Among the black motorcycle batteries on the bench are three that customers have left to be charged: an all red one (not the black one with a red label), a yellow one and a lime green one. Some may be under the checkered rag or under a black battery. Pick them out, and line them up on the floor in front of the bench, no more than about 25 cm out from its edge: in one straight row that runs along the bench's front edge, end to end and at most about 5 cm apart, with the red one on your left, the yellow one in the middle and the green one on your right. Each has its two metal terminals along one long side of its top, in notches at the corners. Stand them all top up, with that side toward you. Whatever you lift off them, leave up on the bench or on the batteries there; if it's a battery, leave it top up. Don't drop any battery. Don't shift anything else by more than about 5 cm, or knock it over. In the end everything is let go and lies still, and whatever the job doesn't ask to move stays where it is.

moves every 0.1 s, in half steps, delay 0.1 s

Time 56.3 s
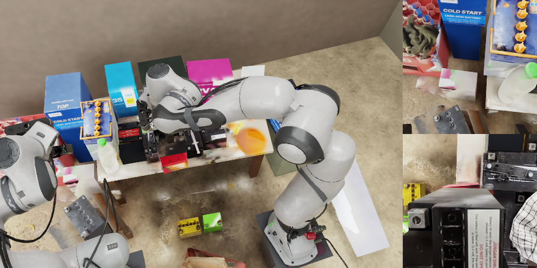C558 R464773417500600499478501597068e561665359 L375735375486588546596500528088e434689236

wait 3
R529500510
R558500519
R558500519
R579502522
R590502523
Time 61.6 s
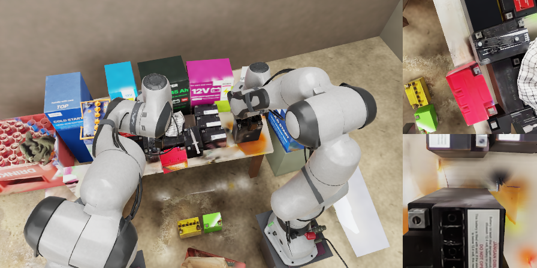C558 R548805451500600499481501598068e575664364 L459767411495599509509491599084e436665294

R501512483 L523578533492470491500
R500510484 L521574532494472490500
R500508487 L520566530495474488500
R501504492 L523556528496478485500
R502500496 L524544522496482485500
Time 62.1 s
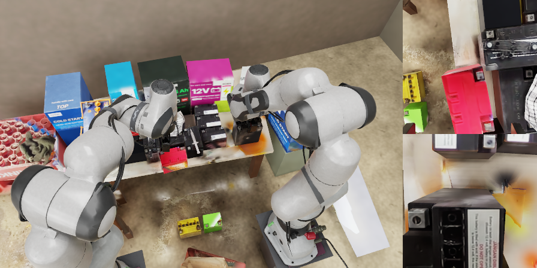C558 R547806449500600499480501598068e574664364 L460781413494600504491495599084e424664311

R502500496 L523538518495486488500
R502500496 L519532516498488491500
R502500496 L516528516498490494500
R502500496 L513524515500490497500
R502500496 L510520515500492497500
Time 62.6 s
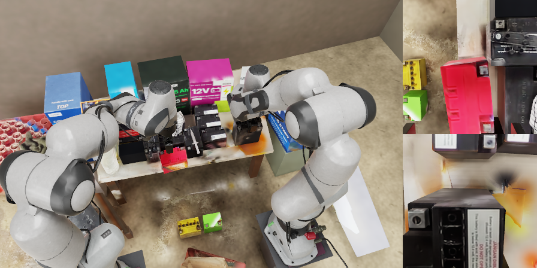C558 R547806449500600499480501598068e574664364 L463788415499600500482500598084e411667323

R502500496 L507520515502492499500
L506520516502492499500
L504514515502494499500
L504510515
L503504513
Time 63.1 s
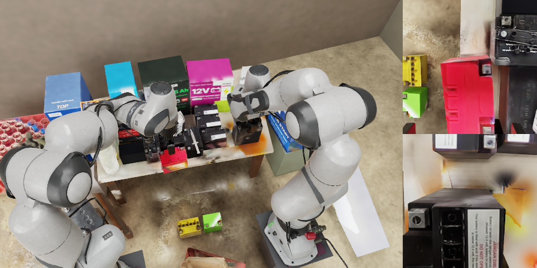C558 R547806449500600499480501598068e575664364 L464791415500600498479502598084e409669327

L500502513
L500500513
L500500513
L501500510
L501502507
